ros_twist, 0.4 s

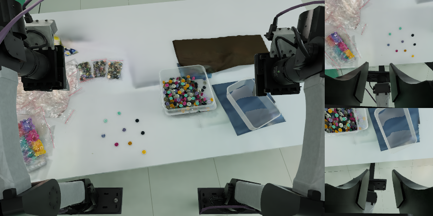R 264 -275 562, 43 1 -90, 6 -100 2, 45. L 265 266 578, 43 -1 -90, 3 -100 3, 41. Camera -22 6 1080, 41 -1 -91, 0 -100 2

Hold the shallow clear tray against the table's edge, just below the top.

right_twist: {linear: {x: -0.024, y: -0.025, z: -0.129}, angular: {x: -0.15, y: -0.03, z: 0.30}}
right_gripper: {position: 0.040}
left_twist: {linear: {x: -0.032, y: -0.040, z: -0.119}, angular: {x: -0.02, y: 0.11, z: 0.33}}
left_gripper: {position: 0.010}
